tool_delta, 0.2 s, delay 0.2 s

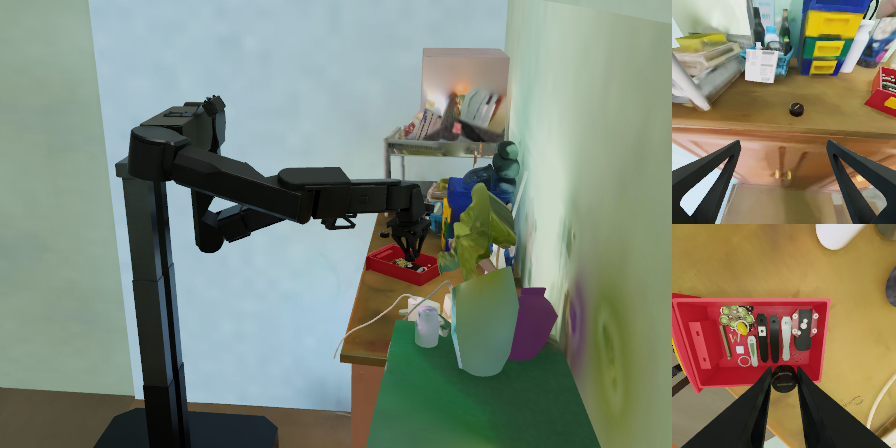R 200 688 1666, 15 98 9, 75 -5 -66, 27. L 51 720 2008, 93 35 -8, -8 -2 -100, 99. Camera 761, 0 34 94, 100 0 0

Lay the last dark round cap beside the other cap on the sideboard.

R501502497500500500490 L500500500
